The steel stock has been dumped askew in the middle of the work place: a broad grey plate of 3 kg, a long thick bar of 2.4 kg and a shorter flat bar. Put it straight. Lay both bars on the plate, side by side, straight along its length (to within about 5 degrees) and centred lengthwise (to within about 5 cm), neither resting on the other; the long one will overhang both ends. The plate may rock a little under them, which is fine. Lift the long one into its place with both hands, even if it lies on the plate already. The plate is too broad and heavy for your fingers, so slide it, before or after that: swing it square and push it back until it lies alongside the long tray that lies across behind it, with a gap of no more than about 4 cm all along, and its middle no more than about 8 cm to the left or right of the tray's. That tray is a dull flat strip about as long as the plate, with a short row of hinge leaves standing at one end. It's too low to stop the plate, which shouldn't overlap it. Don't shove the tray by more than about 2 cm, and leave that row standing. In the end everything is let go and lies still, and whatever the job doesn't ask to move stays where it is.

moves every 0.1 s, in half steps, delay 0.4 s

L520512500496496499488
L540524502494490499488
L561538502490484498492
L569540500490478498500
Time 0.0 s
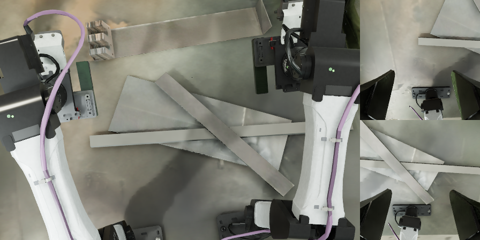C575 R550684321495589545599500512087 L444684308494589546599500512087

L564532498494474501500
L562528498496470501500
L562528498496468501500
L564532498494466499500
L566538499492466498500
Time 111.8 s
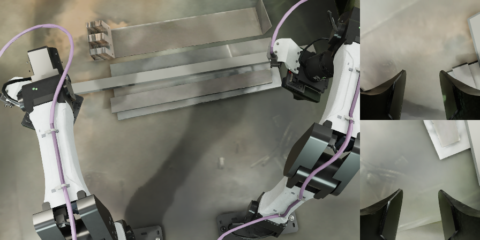C575 R571722331461592510527501596053 L431723310462592509528502596052

L502504502
L502504502
hold
hold
hold
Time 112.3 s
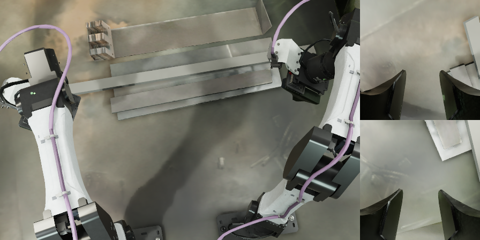C575 R570721329459591510527502596053 L430721310461591511527500596052

hold
hold
hold
hold
hold
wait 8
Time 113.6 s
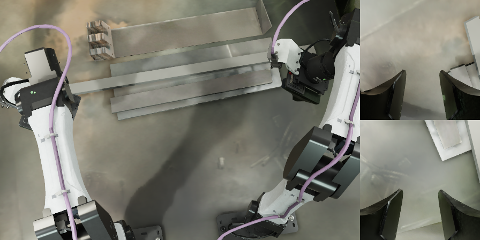C575 R570721329459591510527502596053 L430722310461591510527501596052

hold
hold
hold
hold
hold
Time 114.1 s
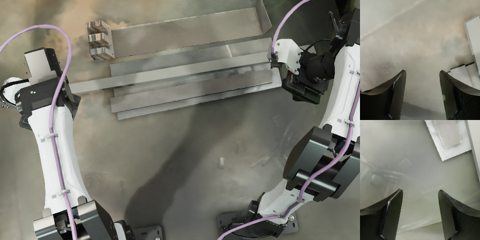C575 R570721329459591510527502596053 L430722310461591510527501596052

hold
hold
hold
hold
hold
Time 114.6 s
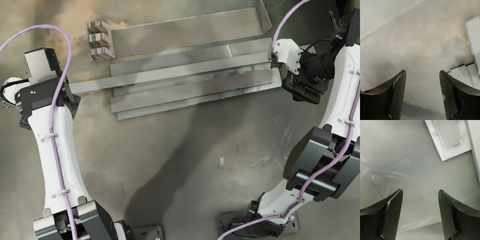C575 R570721329459591510527502596053 L430722310461591510527501596052

done
